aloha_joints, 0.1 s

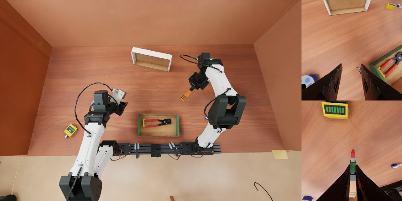R joints -1 114 92 -70 -2 42, 371 -251 93, -2 4 -100, -68 -73 -1, 11. L joints -2 59 39 -36 21 22, 263 185 133, 52 -37 -77, -51 -86 7, 42. Camera 39 25 878, 30 0 -95, -1 -100 0
[-0.031, 1.031, 0.675, -0.621, 0.369, 0.388, 0.45, -0.014, 1.986, 1.611, -1.217, -0.037, 0.726, 0.12]

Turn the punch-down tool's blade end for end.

[-0.057, 1.052, 0.630, -0.539, 0.462, 0.444, 0.44, 0.080, 1.999, 1.639, -1.239, -0.089, 0.873, 0.00]
